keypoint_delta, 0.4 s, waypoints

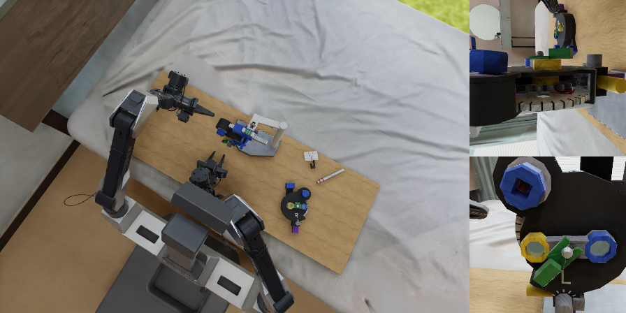R -59 1045 250, 32 40 86, 94 0 -35, 33. L -89 1017 408, 92 26 -31, -23 96 12, 0. Camera 1229, 0 97 23, 100 0 0

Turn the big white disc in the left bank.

R500500500504500499496500502 L529494465500495495500495495
